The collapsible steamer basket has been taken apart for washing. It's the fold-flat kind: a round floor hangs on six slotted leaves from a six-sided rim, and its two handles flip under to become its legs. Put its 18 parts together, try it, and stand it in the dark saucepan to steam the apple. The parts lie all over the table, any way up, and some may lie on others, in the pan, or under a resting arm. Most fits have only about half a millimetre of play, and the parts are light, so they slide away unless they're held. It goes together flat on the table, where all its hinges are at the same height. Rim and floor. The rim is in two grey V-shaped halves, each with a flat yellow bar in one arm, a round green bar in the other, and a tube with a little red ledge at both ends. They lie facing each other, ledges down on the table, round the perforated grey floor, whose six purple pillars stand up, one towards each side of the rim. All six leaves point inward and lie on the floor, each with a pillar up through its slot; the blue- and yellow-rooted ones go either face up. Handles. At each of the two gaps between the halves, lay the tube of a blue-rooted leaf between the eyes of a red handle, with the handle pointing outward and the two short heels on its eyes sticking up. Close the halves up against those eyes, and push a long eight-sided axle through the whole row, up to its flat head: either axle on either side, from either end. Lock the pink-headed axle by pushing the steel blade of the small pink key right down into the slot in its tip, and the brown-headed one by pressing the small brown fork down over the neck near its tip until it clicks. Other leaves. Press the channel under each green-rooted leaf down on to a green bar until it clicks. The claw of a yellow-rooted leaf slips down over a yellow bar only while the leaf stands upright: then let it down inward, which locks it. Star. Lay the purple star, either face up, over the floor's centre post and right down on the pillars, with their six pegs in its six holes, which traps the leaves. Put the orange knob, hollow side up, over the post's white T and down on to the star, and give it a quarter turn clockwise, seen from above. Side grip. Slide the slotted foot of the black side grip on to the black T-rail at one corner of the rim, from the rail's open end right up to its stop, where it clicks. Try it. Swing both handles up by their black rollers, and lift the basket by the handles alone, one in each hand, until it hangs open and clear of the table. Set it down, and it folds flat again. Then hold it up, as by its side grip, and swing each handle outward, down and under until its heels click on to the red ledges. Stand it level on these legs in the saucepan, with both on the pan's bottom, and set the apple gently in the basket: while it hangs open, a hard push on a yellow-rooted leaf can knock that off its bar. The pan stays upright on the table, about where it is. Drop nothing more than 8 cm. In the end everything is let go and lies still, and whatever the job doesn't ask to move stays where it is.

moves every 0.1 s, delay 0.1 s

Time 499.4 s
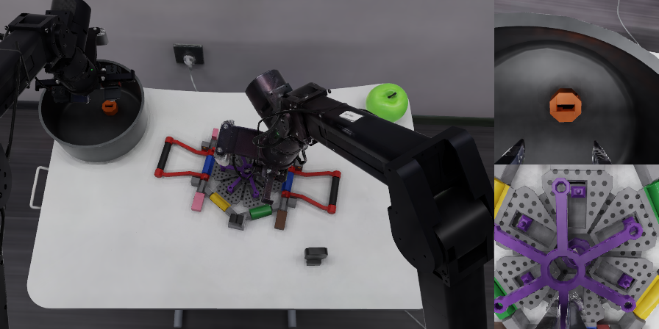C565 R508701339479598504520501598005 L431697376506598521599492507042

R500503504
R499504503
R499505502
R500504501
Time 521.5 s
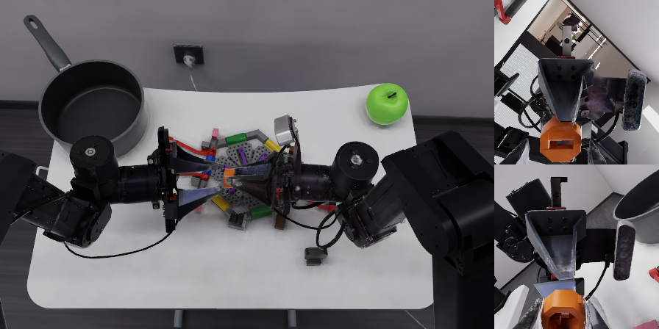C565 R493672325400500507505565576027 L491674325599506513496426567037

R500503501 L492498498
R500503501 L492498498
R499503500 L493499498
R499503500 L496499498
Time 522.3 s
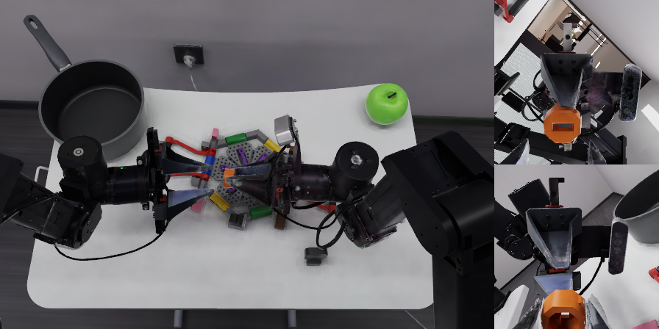C565 R493672325400500507505565576027 L488673325599506512496425566037

R500503501
R500503501
R500503501
R499503500
R499502500
R500503500
R500503501
R499503500
R499503500
R500503501
R500503501
R499503500
R499503500
R500503501
R500503501
R500503501
R499503501
R499503500
R500503500
R500503501
R500495500
R499487500
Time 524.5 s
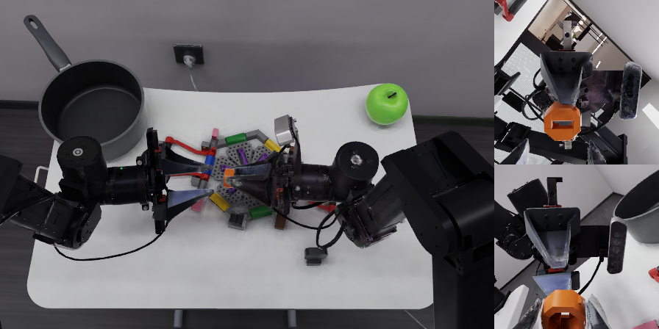C565 R494672325400500507505565575027 L487673324599506512497425566037

R494487514501503496490 L494500500
R489493527502506493490 L488500499
R486506534502509489490 L489497505498497502500
R486514535503510486490 L494495511496495503500
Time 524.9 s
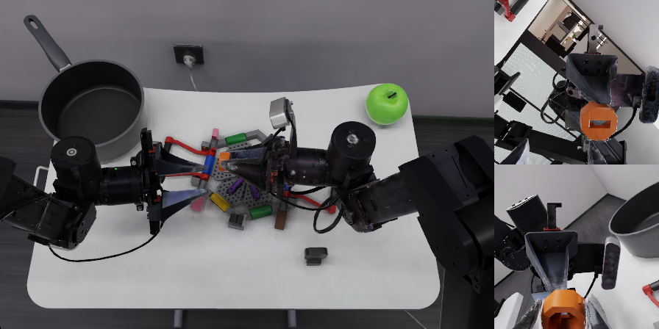C565 R490667333401506512513561578027 L484672325599507513496425566037

R488516530503508487490 L497496513496494504500
R489518530505507484490 L494499518493489506500
R488521531507506482490 L490500524491485509500
R490528528506505478490 L486503526490483511500
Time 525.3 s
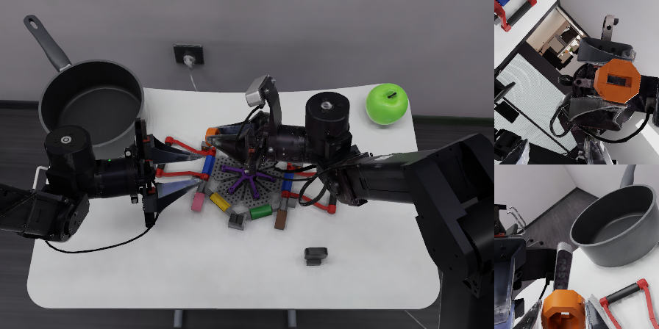C565 R485671345405521522530550581027 L482670330596514523493430571037

R493530523505504477490 L484506523489484512500
R495529517505501477490 L481509518489484512500
R497528514506500477490 L480509515489485513500
R500527509505498477490 L478509511489486514500
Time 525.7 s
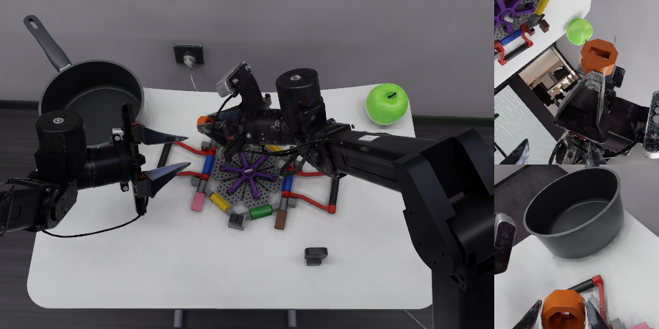C565 R482679352414544526543533584027 L475672337587532538489438578037

R502525507505496477490 L476509507489486515500
R504523503504495477490 L473511502489486515500
R505523500503494477490 L472511499489487516500
R507522497503492478490 L470510496489488516500
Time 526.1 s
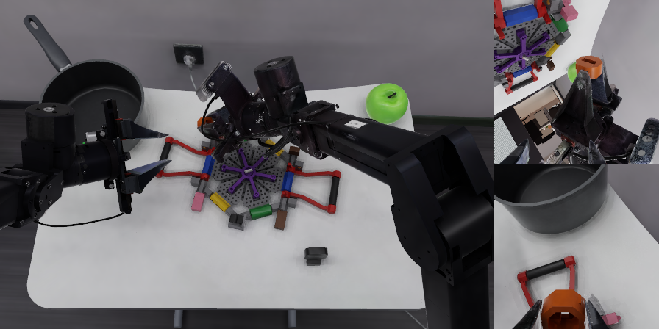C565 R482686355427563526544515589027 L466674338572552546486447583037

R509521496503491478490 L469509492489489517500
R510519494502490478490 L467508487488490517500
R511517492501490478490 L466508484488490518500
R512516489501489479490 L465507480488491518500
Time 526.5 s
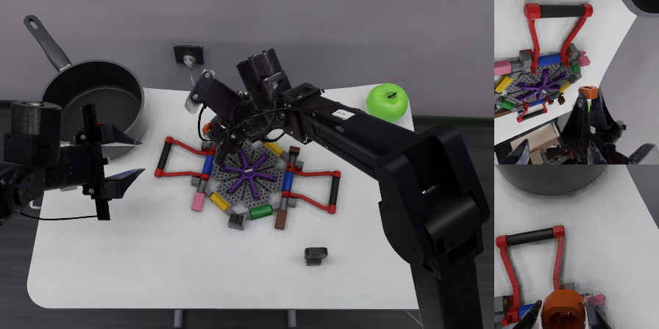C565 R485691354442579521534500594027 L455676333554571545485455588037

R514515489500488479490 L465506476488492518500
R511511492499492486490 L477504484492495512500
R511509491499492487490 L477503482492496512500
R511509490499490486490 L473502478492495514500
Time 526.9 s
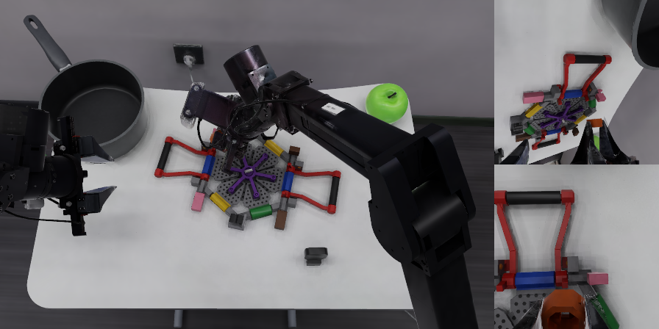C565 R488693352455588516522494597027 L445677326538584539486463592037

R510508491499492487490 L475501481493495512500
R511508489498491487490 L475501479492496512500
R513507489498490486490 L473500475491496514500
R512507489498491487490 L475500476491497513500
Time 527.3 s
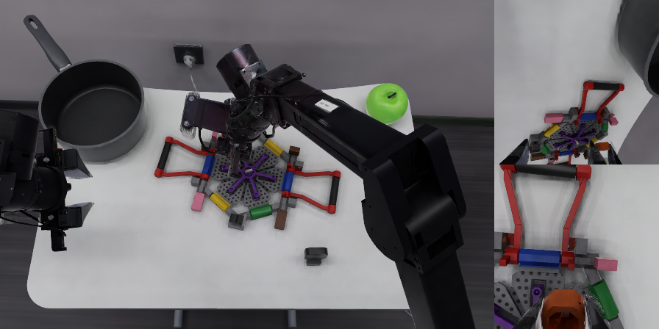C565 R491694350466593512509491599027 L436676318523592533486469594037

R513507488498490487490 L474501474491497513500
R513506488498489487490 L474501472491498513500
R513505489497490487490 L474502472491498514500
R509505492498494491490 L483503482493498509500
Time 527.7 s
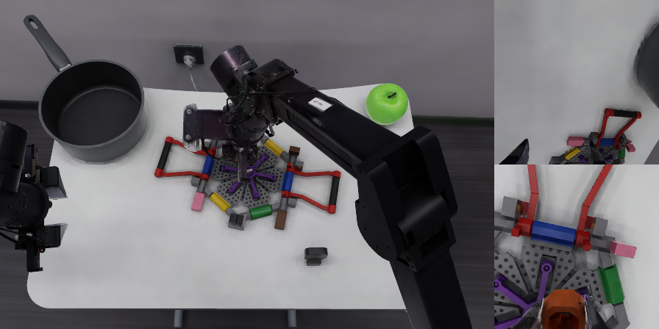C565 R495695347478597507495491599027 L428675308509597524488477596037

R512505489497492490490 L491502491496499505500
R516505487496487486490 L496502496498499502500
R518508485495486485490 L496501498
R516510486496488487490 L496501498
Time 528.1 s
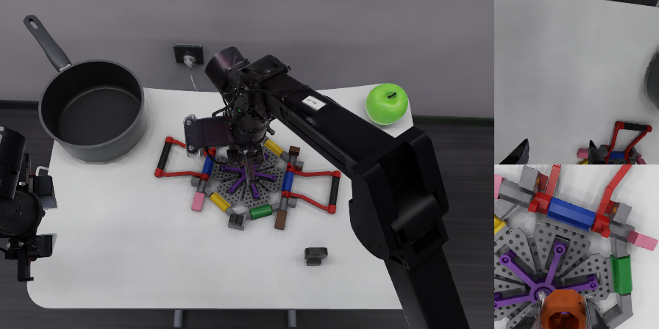C565 R498696345489599503481495598027 L427676306507597522488479597037

R513510488496491489490 L497501498
R511508491497493491490 L497501498
R508506493497495494490 L497501498
R506506495498498496490 L497501498
